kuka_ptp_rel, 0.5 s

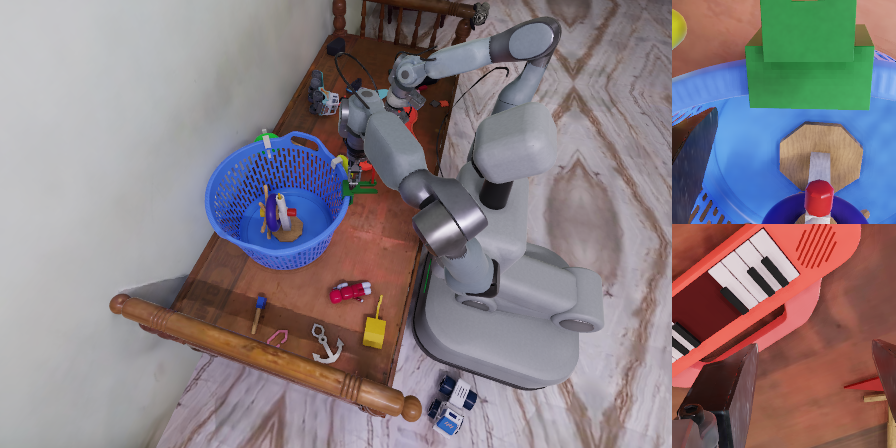R joints -63 -68 12 115 -4 40 -12, 396 -382 207, 29 -2 -96, 35 93 9, 46. L joints 88 78 -82 -89 -55 -19 76, 406 -18 327, 10 -8 -99, -31 94 -11, 75. Camera 241 638 1180, 16 -49 -86, -95 -31 0

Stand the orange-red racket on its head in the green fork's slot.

R: PTP_REL {A1 -0.63, A2 1.82, A3 -5.70, A4 -1.00, A5 1.79, A6 0.18, A7 -2.12}
R: GRIP(46.5)
L: GRIP(76.2)
